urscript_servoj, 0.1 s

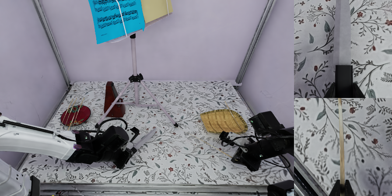R joints 14 49 29 -52 -15 -35, 155 -315 70, 23 32 -92, 77 -63 -2, 4. L joints -64 86 40 -8 -13 -19, 186 97 58, 46 -41 -79, -67 -74 0, 24. Camera -177 8 663, 76 2 -65, 2 -100 -2
servoj([0.2374, 0.8556, 0.5098, -0.9105, -0.2648, -0.6061]) # right
rq_move(243) # right
servoj([-1.1250, 1.5061, 0.6897, -0.1370, -0.2302, -0.3303]) # left
rq_move(188) # left

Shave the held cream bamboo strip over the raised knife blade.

servoj([0.2677, 0.8524, 0.5690, -0.9081, -0.2477, -0.5335]) # right
rq_move(255) # right
servoj([-1.1071, 1.5101, 0.6216, -0.0248, -0.2104, -0.2776]) # left
rq_move(255) # left
